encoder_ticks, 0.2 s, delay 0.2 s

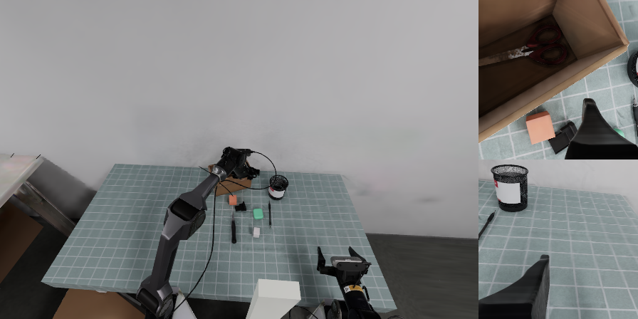R joints -2 0 0 8 23 -12, 178 -289 143, 95 0 -32, 4 -99 10, 100. L joints -28 123 -121 -1 66 -21, 474 39 155, 34 -21 -91, -15 -97 17, 38. Camera -129 48 896, 69 3 -72, 6 -100 3
2024,2046,2052,2136,2306,1912,100,1733,3453,676,2042,2794,1805,38

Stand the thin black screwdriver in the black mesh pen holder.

2024,2046,2052,2136,2306,1912,100,1628,3442,742,2128,2791,2280,54
